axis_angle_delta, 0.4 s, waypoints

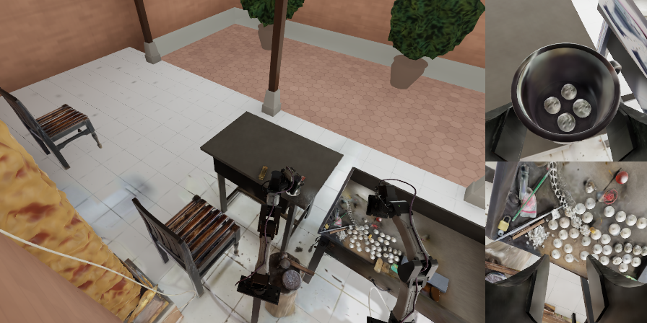R 453 -154 240, 59 6 -80, 8 -100 -1, 42. L 600 264 162, 79 -58 -19, -59 -81 0, 76. Camera -433 259 1379, 66 21 -72, 30 -95 0

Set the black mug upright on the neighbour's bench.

right gripper: 4.2
left position: 5.0 8.9 -5.6; rotation: 0.00 0.03 1.00 12.7; gripper: 3.5
